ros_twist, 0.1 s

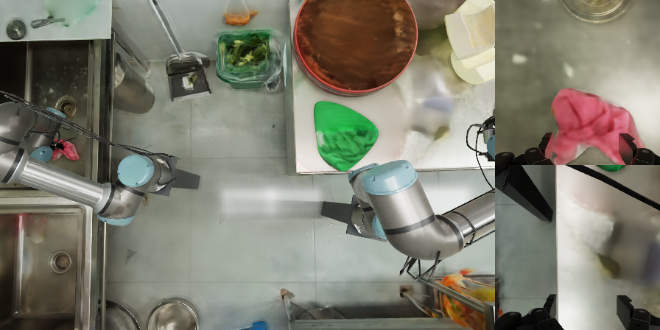R 327 -706 224, 0 0 -100, 98 21 0, 70. L 24 1016 -181, 0 0 -100, 21 -98 0, 74. Camera 6 3 1378, 8 5 -100, 20 -98 -4

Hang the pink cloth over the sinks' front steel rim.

right_twist: {linear: {x: 0.000, y: 0.000, z: 0.000}, angular: {x: 0.00, y: 0.00, z: 0.00}}
right_gripper: {position: 0.070}
left_twist: {linear: {x: 0.002, y: 0.003, z: -0.006}, angular: {x: 0.00, y: 0.00, z: 0.00}}
left_gripper: {position: 0.065}
